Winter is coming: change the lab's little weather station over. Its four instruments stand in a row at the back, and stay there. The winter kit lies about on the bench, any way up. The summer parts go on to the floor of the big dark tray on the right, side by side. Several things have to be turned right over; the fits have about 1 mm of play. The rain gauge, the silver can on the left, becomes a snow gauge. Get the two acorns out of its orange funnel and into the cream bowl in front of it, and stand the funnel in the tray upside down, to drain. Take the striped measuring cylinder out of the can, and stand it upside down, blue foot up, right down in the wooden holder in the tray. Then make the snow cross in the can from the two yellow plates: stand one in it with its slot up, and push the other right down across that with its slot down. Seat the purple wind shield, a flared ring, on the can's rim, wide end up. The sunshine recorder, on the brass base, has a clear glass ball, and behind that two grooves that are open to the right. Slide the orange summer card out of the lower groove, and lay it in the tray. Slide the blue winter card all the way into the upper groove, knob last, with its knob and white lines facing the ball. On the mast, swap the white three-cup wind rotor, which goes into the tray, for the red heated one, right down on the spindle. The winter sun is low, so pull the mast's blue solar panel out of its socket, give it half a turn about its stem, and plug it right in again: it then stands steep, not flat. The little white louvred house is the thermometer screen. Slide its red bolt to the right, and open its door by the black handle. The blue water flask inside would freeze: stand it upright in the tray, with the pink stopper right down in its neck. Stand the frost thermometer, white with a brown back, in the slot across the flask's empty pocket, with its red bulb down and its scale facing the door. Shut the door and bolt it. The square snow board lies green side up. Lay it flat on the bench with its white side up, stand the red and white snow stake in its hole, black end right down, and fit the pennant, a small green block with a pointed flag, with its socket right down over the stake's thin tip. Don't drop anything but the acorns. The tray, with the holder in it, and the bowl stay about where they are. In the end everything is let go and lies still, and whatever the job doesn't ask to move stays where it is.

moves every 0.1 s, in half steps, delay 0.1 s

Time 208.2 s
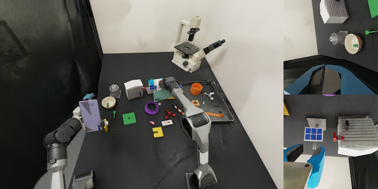C549 R523680435484568572402500478047 L438649358517548586493588453048

R497486504
R496486505
R496486505
R497486504
R497486504
R497486504
R497486504
R497486504
R497486504
R497488502
R497488502
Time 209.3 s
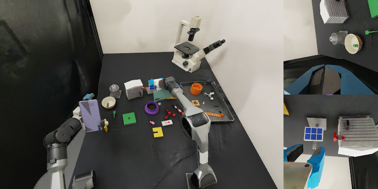C549 R523680435484568572402501478047 L438649358517548586493588453048

R497488502
R497488502
R497488502
R496490500
R497490502
R497488502
R497488502
R497490502
R497490502
R494500515
R491510525
R492510523
R495512523
R495510523
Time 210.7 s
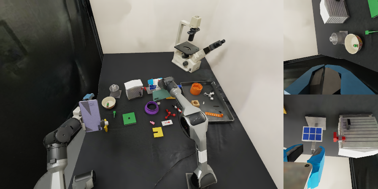C549 R522682438484567572402501478047 L438649358517548586493588453048

R495506523
R496506521
R495506516
R497506515
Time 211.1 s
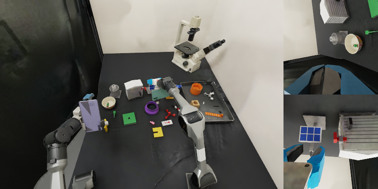C549 R521685442484567573402500478047 L438649358517548586493588453048

R497504511
R499504510
R500504512
R500502509
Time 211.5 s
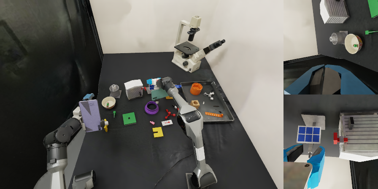C549 R520687444484567573402501478047 L438649358517548586493588453048

R501500506
R503500501
hold
R503498498
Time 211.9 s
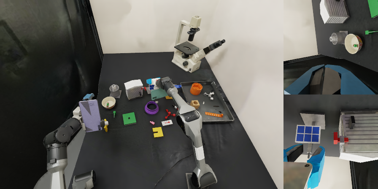C549 R520687445484566573402501478047 L438649358517548586493588453048

R503498498
R503498498
R503498498
R503498498
R503498501
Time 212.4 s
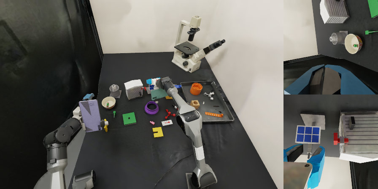C549 R520687445484567573402501478047 L438649358517548586493588453048

R504498500
R503496501
R503496501
R503496501
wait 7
R500500500500500500492
R499500498500500500492
R500498500500500500485
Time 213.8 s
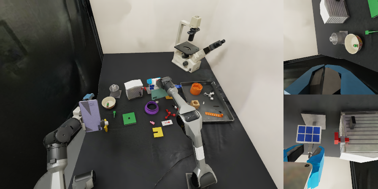C549 R520687445484567573402501478043 L438649358517548586493588453048

R500500500500500500485
R499500498500500500485
R499500498500500500485
R500500500500500500486
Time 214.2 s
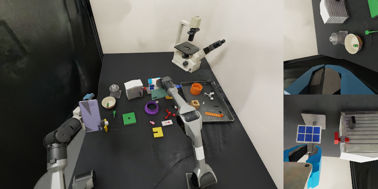C549 R520687445484567573402501478020 L438649358517548586493588453048

R499500498500500500489
R497500499500500500492
R497500499500500500495
R497500499500500500495
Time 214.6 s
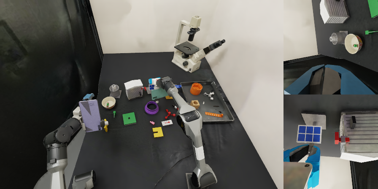C549 R520687445484567573402501478012 L438649358517548586493588453048

R496494497
R496488497
R500488491
R501490486
